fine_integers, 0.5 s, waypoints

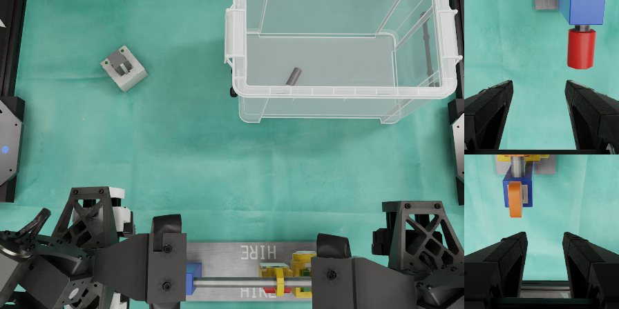R -179 -167 221, 3 8 -100, 100 0 3, 26. L -167 133 195, 0 -19 -98, -100 -2 1, 42. Camera -132 2 687, 19 1 -98, 1 -100 -1
-17872,-16721,22094,-21862,-21969,-1200,2563,-16716,13343,19459,21339,-21002,2007,4157

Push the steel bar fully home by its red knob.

-11748,-21922,22906,-19841,-20188,-4432,2634,-12025,17988,20334,19844,-19647,4353,4182
